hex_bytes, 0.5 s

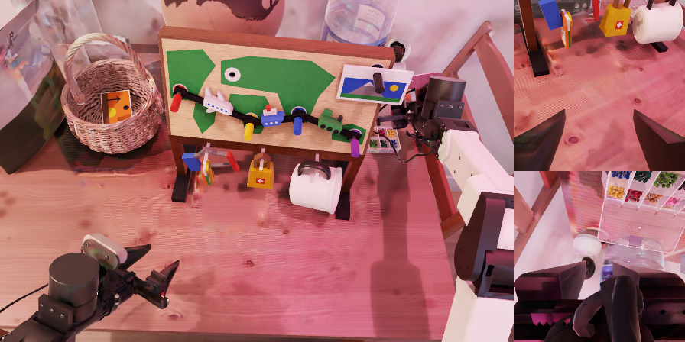R 355 735 620, 2 62 78, -98 15 -9, 30. L -143 719 258, 55 51 66, 83 -22 -52, 64. Camera 849, 3 85 52, 100 -3 0

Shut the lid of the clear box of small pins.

7D37BD9407EF8BC918A3C80080080080080080042A
